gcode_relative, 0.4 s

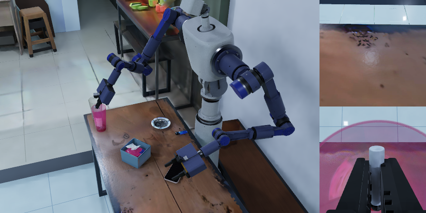R 579 -206 174, 55 -1 -84, 0 -100 1, 4. L 369 425 171, 92 0 -38, 0 -100 0, 82. Camera 804 1474 1305, -28 -78 -56, -94 34 0

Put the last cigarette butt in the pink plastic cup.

T1 G91 G1 X0.2 Y0.3 Z-22.1 A0.0 B0.0 C0.0 S0.0
